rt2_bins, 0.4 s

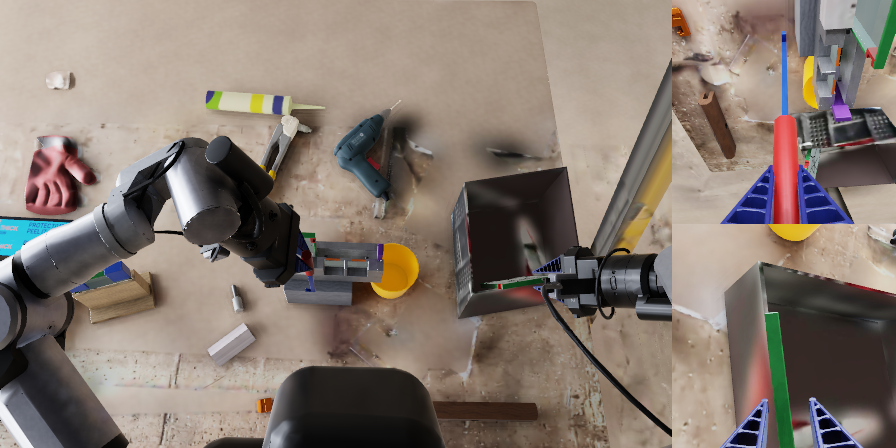R 407 -382 155, 24 57 -78, 93 8 35, 27. L 363 47 346, 2 -35 -94, 100 -4 4, 16. Camera 55 -18 1173, 41 2 -91, 2 -100 -1

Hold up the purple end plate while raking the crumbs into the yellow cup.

0 126 175 170 176 113 48 181 128 128 128 128 128 128 255
